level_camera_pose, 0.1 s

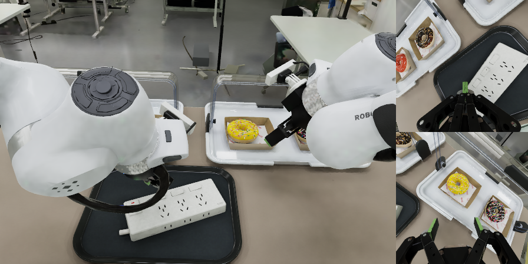R 222 423 551, -19 85 50, 78 -18 60, 88. L -90 460 422, 2 90 45, 84 23 -49, 0. Camera 538, 2 61 79, 100 -4 0
R556606388481585550578482560088 L478615355502590545584523451000

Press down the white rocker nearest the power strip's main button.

L479615355501589545584523452000
